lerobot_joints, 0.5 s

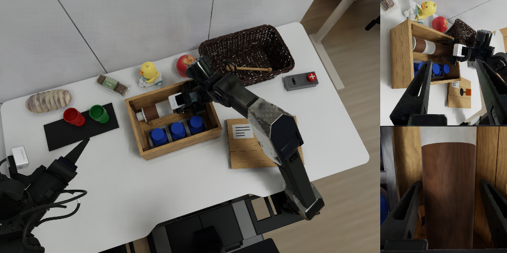R joints 25 136 -112 40 23 -64, 439 -64 57, 27 51 -82, 95 0 31, 59. L joints -5 84 -78 24 -32 -45, 319 206 295, 69 -62 -38, -9 -59 80, 45. Camera 132 9 855, 26 -9 -96, -31 -95 0
{"right_j1.pos": 24.9, "right_j2.pos": 135.5, "right_j3.pos": -111.7, "right_j4.pos": 39.7, "right_j5.pos": 22.8, "right_j6.pos": -64.2, "right_grip.pos": 65, "left_j1.pos": -5.5, "left_j2.pos": 84.2, "left_j3.pos": -78.3, "left_j4.pos": 24.3, "left_j5.pos": -32.3, "left_j6.pos": -44.6, "left_grip.pos": 50}

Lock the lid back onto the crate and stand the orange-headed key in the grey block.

{"right_j1.pos": 22.5, "right_j2.pos": 130.8, "right_j3.pos": -113.3, "right_j4.pos": 47.1, "right_j5.pos": 23.9, "right_j6.pos": -66.5, "right_grip.pos": 65, "left_j1.pos": -5.5, "left_j2.pos": 84.2, "left_j3.pos": -78.3, "left_j4.pos": 24.3, "left_j5.pos": -32.3, "left_j6.pos": -44.6, "left_grip.pos": 50}
